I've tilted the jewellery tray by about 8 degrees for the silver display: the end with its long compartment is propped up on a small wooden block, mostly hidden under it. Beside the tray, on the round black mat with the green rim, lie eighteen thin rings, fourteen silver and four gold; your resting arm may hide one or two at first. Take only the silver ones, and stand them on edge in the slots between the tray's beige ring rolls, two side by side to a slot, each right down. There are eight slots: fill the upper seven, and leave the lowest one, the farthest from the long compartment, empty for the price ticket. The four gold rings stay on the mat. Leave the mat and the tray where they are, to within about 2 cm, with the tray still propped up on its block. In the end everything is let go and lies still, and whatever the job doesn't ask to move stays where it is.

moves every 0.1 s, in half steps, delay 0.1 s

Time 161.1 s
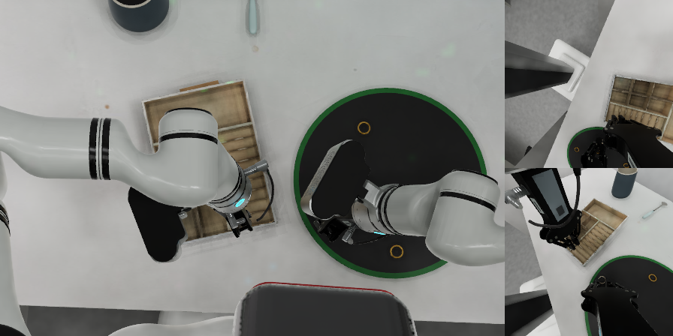C579 R521760287465593515553507584018e600671258 L494751286523597494459515590010e429664289

R473494460513496519500 L507492482479482483500
R474494464513496517500 L509496481479480485500
R474496468513494517500 L511496481479480485500e472520470
R478496473513494517500 L511498479477480485500
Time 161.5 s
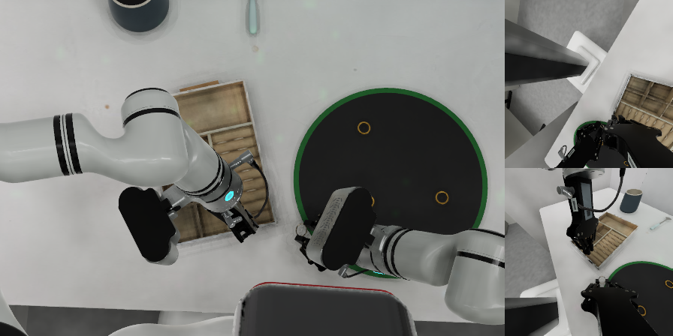C579 R515758279452585522549505587018e605675245 L497750281536592484451533581010e421666284

R482496477513496517500 L513502477475478488500
R489498483513498515500 L515502479477478489500
R491500487513498515500 L517502481477478489500
R493500490511496513500 L517506481477478489500
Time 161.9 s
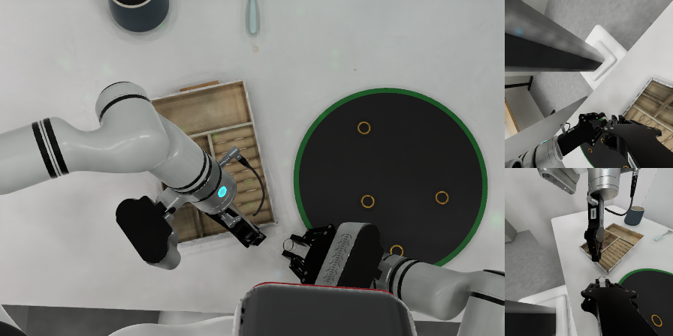C579 R511757274441576528545503589018e607676234 L499750277547585475444550566010e418670279

R495500490509498509500 L517508483477476491500
R495498492506498506500 L517508485478476493500
R493500490504498504500 L515508489478476493500
R490496495 L513508491482478493500
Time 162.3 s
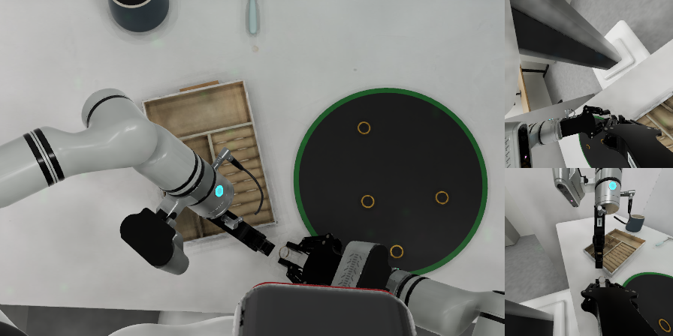C579 R509757272436570530543501590018e608676228 L503751273556578471438562547010e417674274

R490496495 L512508493484480493500
R492496499 L508504497492490497500
L506506500496494498500
L508508499496494498500
